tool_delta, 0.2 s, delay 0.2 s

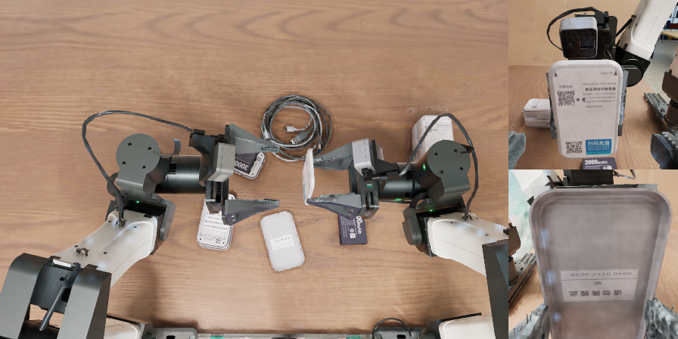R 78 692 218, -100 1 0, 0 3 100, 59. L 11 660 218, 100 0 -2, -2 -1 -100, 75. Camera 890, -2 95 33, 100 2 0

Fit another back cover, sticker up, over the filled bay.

R502507505499500500495 L496493510503500499501
